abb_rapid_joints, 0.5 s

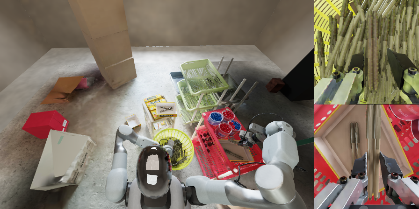R joints -52 -55 -13 84 69 12 -75, 285 -596 690, 15 13 -98, 85 -52 6, 17. L joints -27 -83 82 -110 -141 -2 -70, 361 -127 355, 37 -17 -91, -40 -91 1, 29. Camera -51 -17 1556, 63 2 -77, 0 -100 -2
T_ROB_R: MoveAbsJ [-51.9,-55.3,-13.4,83.8,68.8,11.6,-75.1], vmax, fine, tool0;
T_ROB_R: g_MoveTo 16.7;
T_ROB_L: MoveAbsJ [-26.7,-83.3,81.7,-109.9,-140.9,-2.1,-69.7], vmax, fine, tool0;
T_ROB_L: g_MoveTo 29.0;

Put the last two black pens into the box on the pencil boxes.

T_ROB_R: MoveAbsJ [-54.9,-53.9,-15.2,83.9,70.0,14.0,-72.8], vmax, fine, tool0;
T_ROB_R: g_MoveTo 0.0;
T_ROB_L: g_MoveTo 29.8;
